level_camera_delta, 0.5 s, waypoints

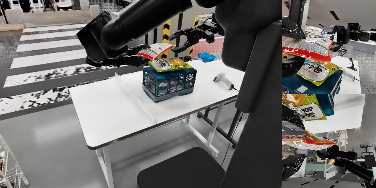R 176 319 1002, -92 33 -21, -32 -94 -9, 60. L 44 352 964, 73 7 68, 9 98 -19, 46. Camera 660, 0 55 84, 100 -1 0

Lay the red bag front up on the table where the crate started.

R582472521501501499501 L452498472494516523496
